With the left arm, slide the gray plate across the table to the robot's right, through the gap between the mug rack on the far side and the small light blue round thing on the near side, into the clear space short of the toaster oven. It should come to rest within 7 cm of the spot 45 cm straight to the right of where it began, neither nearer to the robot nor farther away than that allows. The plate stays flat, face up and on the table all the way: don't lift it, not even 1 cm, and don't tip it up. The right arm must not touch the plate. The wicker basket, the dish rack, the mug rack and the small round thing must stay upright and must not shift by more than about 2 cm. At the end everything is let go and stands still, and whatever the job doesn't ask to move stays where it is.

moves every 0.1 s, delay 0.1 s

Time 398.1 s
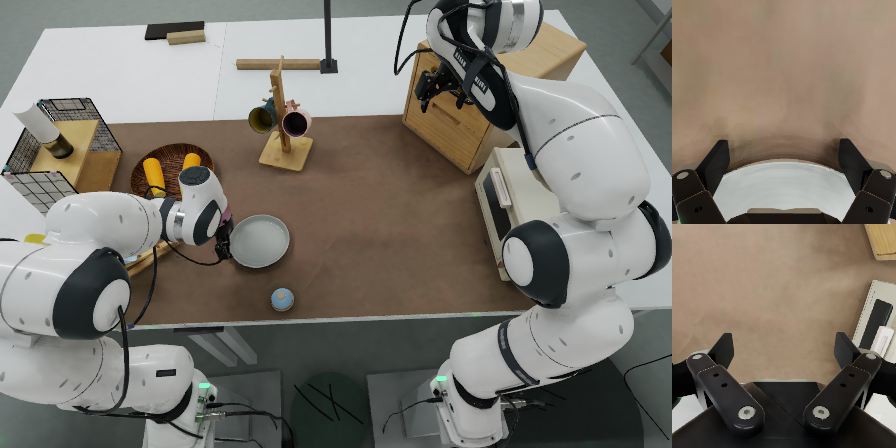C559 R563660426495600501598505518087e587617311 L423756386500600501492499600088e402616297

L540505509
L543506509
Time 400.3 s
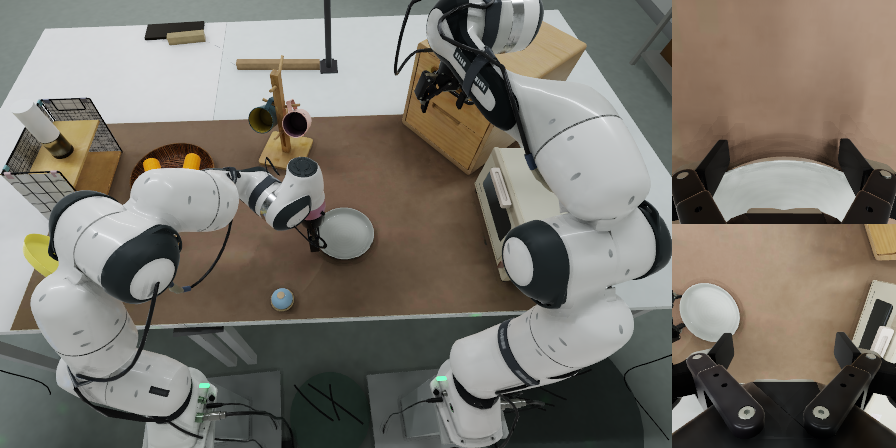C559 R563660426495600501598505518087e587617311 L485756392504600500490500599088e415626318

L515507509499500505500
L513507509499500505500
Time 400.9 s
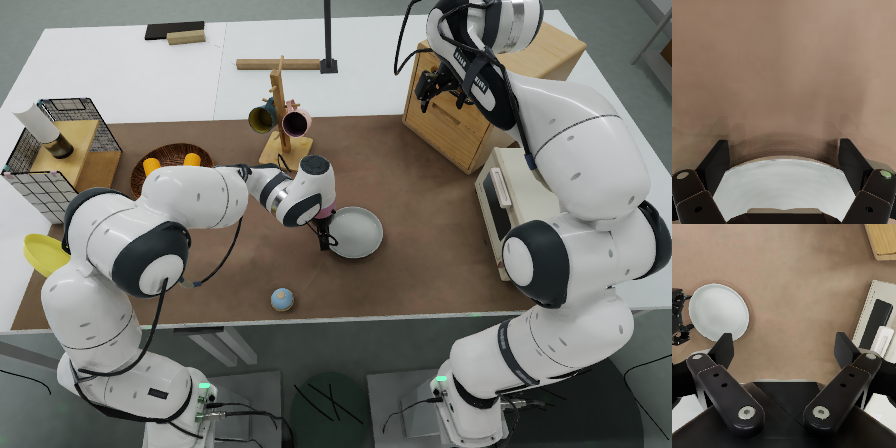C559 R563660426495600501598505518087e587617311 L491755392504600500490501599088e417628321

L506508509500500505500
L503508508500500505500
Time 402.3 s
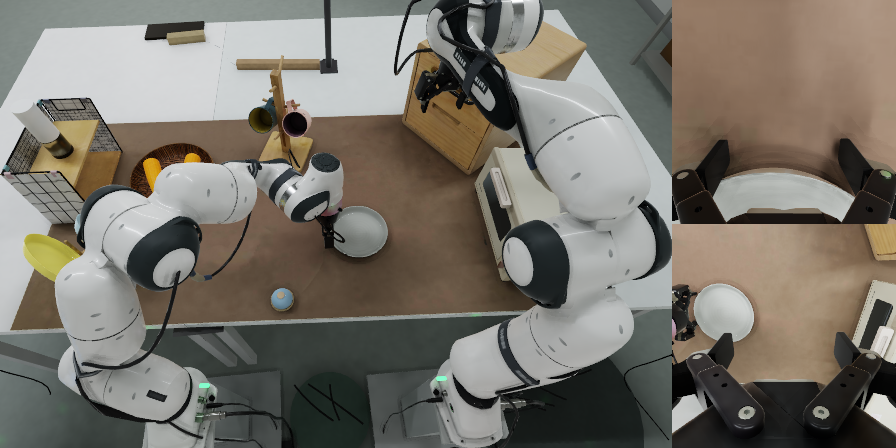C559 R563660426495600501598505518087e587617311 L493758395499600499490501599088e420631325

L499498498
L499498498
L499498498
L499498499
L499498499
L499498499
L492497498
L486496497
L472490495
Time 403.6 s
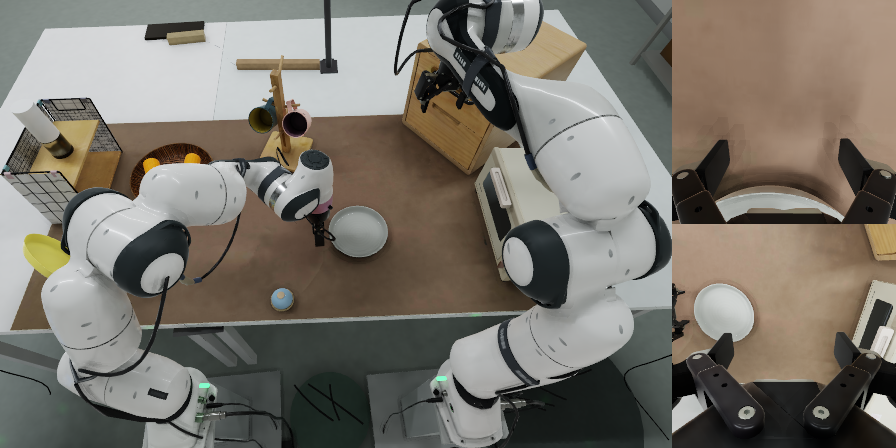C559 R563660426495600501598505518087e587617311 L482752395498600500488500599088e415626318

L459454475
L466450473500503498500
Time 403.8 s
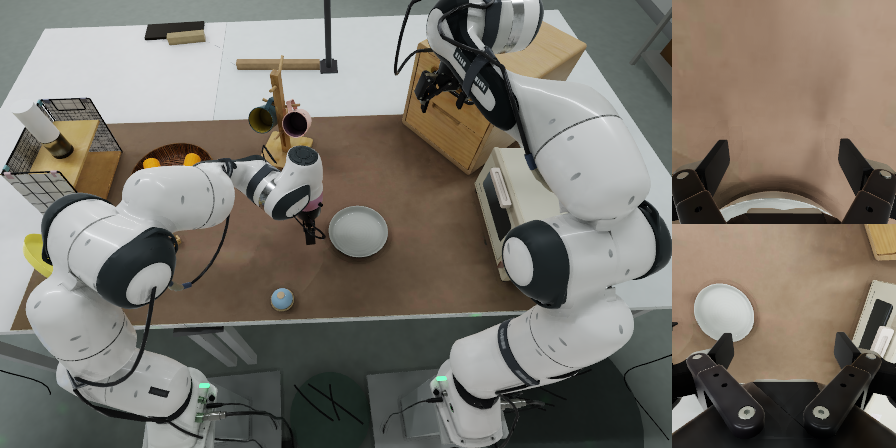C559 R563660426495600501598505518087e587617311 L477746393498600499487500599088e413622312

L470449473500503498500
L478458476
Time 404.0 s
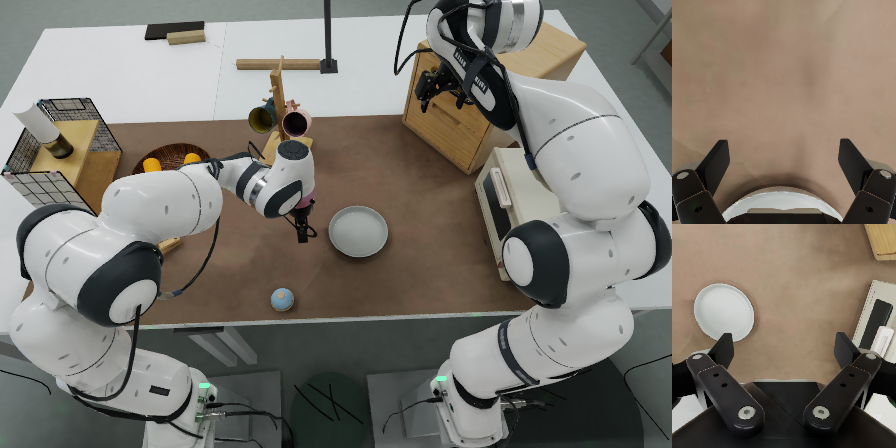C559 R563660426495600501598505518087e587617311 L472736389498600500488500599088e410618302

L483467480
L490482486
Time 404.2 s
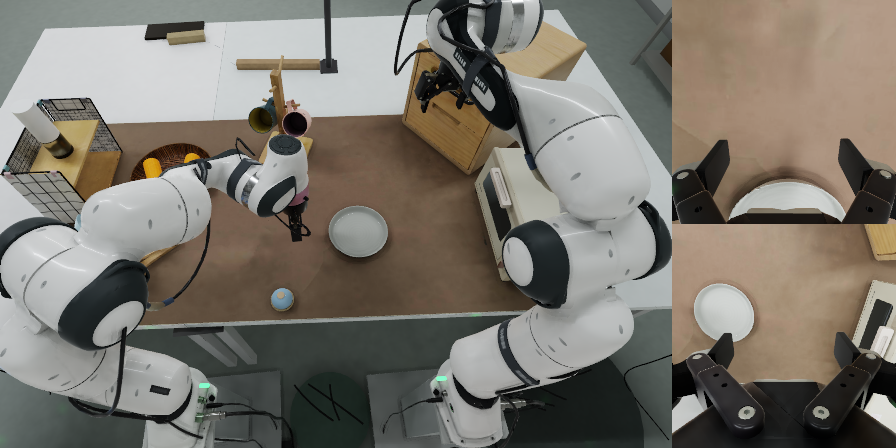C559 R563660426495600501598505518087e587617311 L470730387498600501488499599088e409617296

L494494490498502498500
L497502493498502498500
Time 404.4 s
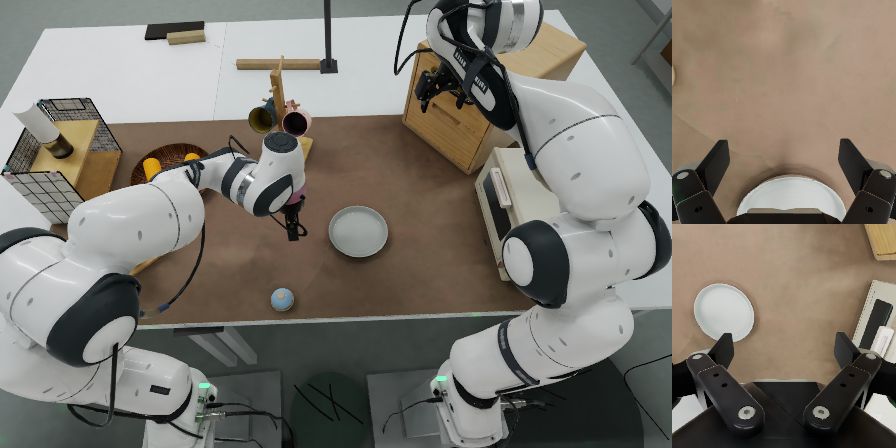C559 R563660426495600501598505518087e587617311 L469728386498600501488498599088e408616294

L498505495498502498500
L499505496498502498500
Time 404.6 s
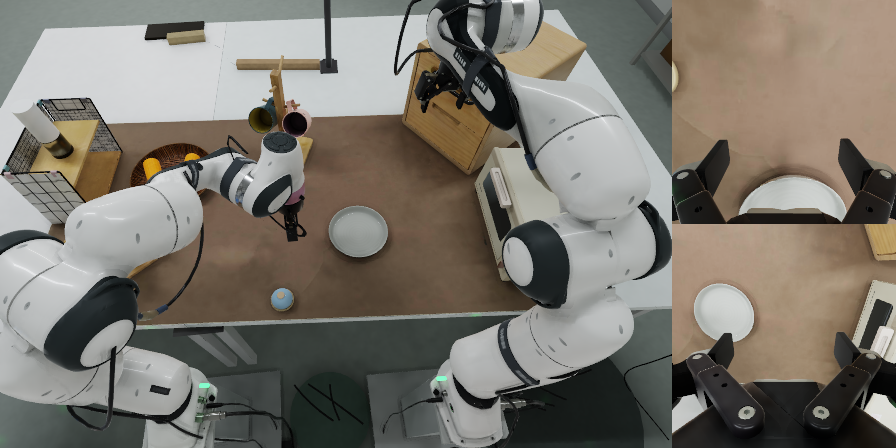C559 R563660426495600501598505518087e587617311 L469729385497600501488499599088e408616294

L500504497498502497500
L500503498499502498500
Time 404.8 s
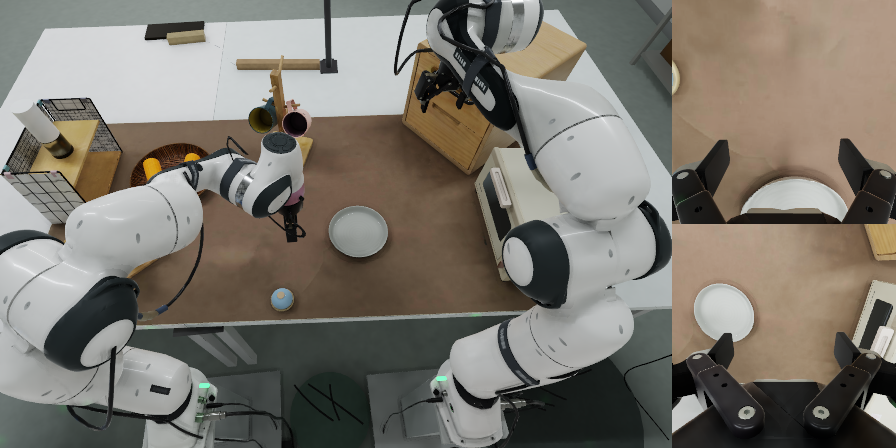C559 R563660426495600501598505518087e587617311 L469729385498600500489500599088e408616294

L501502499
hold
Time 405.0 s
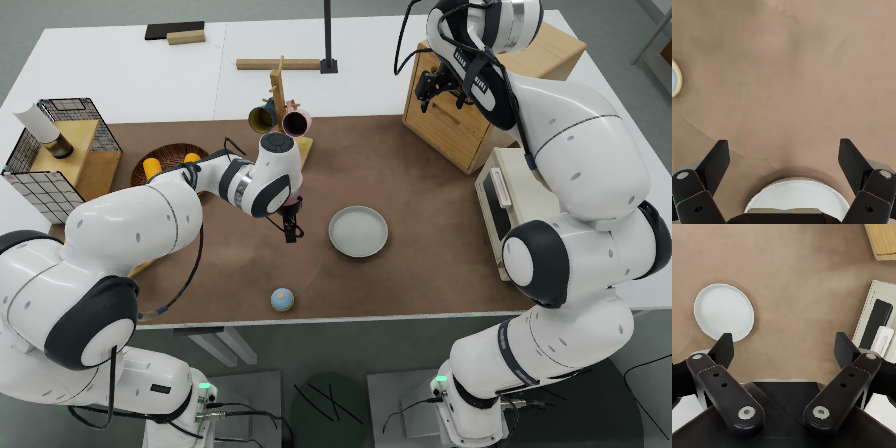C559 R563660426495600501598505518087e587617311 L468730384499600499490501599088e408616294

L502500500
L502499501
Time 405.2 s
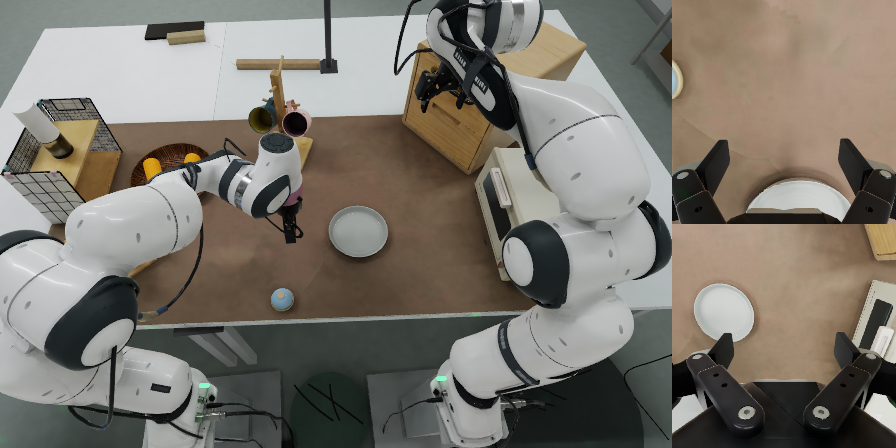C559 R563660426495600501598505518087e587617311 L469730384499600499490501600088e408616294

L501499502
L500500502
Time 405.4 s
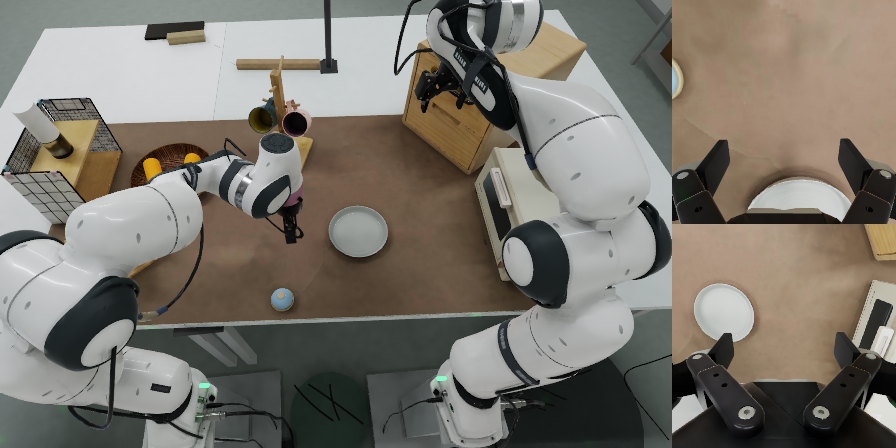C559 R563660426495600501598505518087e587617311 L469730384499600499490501600088e408616294

hold
hold
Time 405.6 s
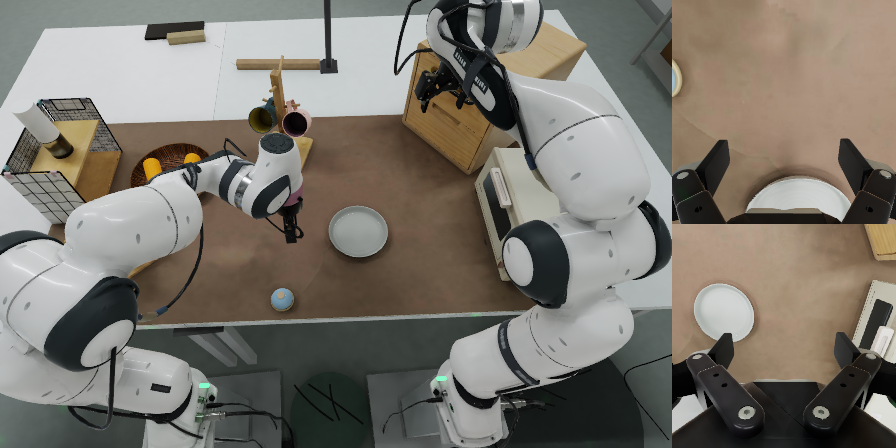C559 R563660426495600501598505518087e587617311 L469730385499600500490500600088e408616293

hold
hold
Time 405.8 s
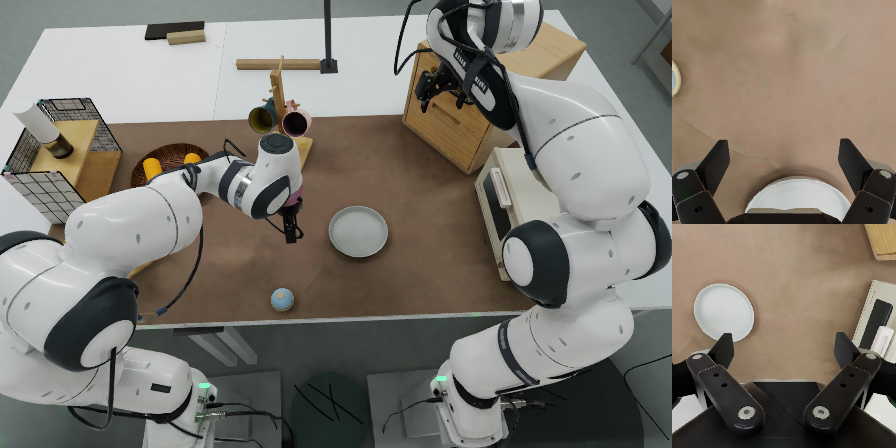C559 R563660426495600501598505518087e587617311 L469730385499600500490500600088e408616293

hold
hold
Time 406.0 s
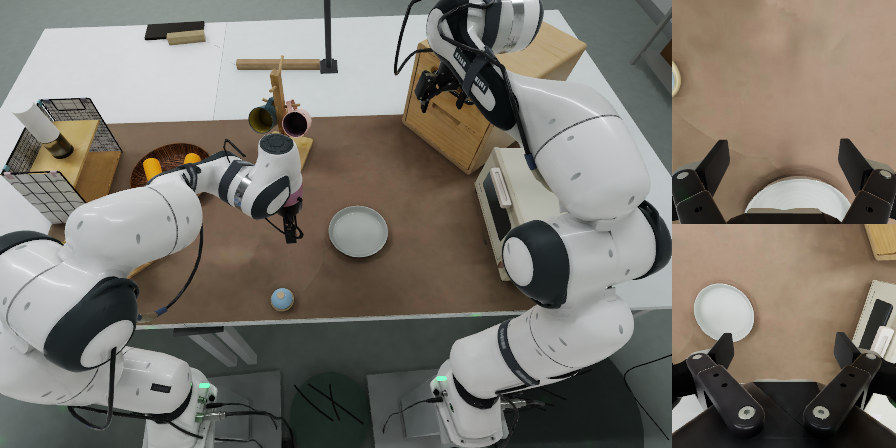C559 R563660426495600501598505518087e587617311 L469730385499600500490500600088e408616293

hold
hold
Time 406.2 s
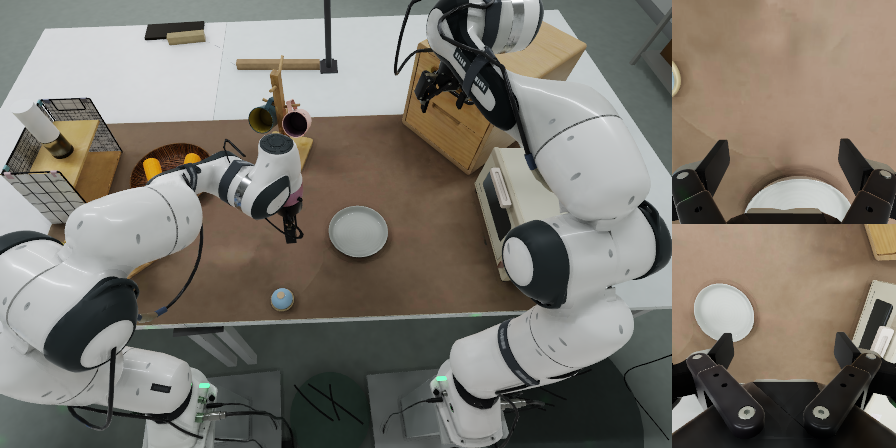C559 R563660426495600501598505518087e587617311 L469730385499600500490500600088e408616293

hold
hold
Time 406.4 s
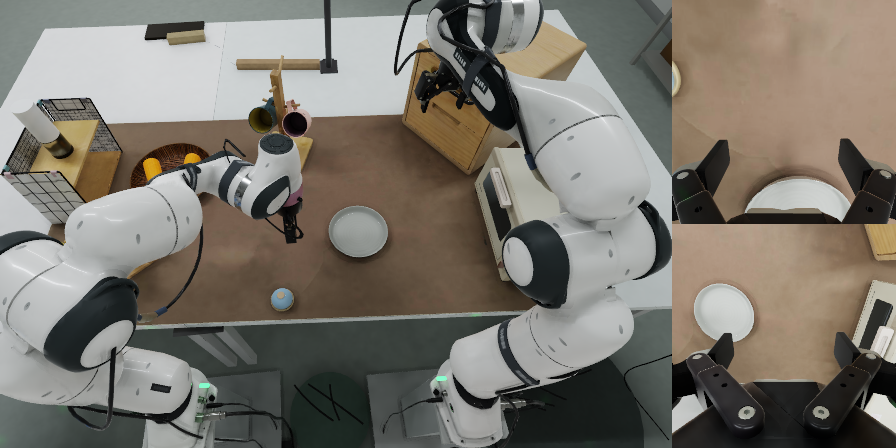C559 R563660426495600501598505518087e587617311 L469730385499600500490500600088e408616293

hold
hold
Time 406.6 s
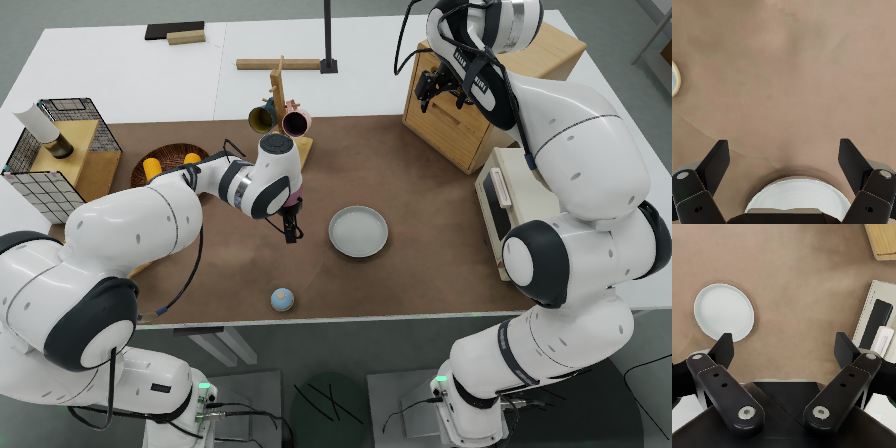C559 R563660426495600501598505518087e587617311 L469730385499600500490500600088e408616293

hold
hold
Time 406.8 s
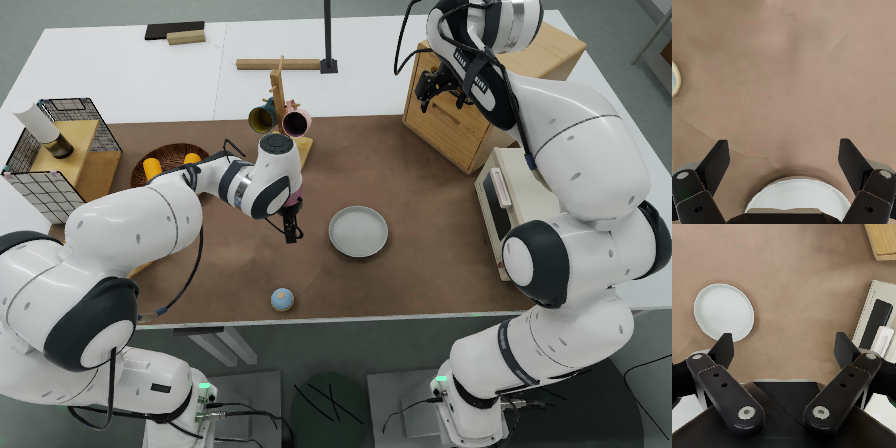C559 R563660426495600501598505518087e587617311 L469730385499600500490500600088e408616293

hold
hold
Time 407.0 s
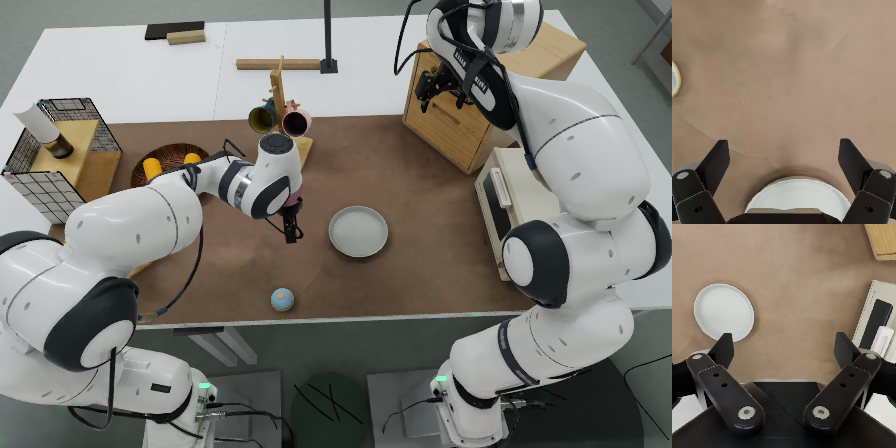C559 R563660426495600501598505518087e587617311 L469730385499600500490500600088e408616293

done
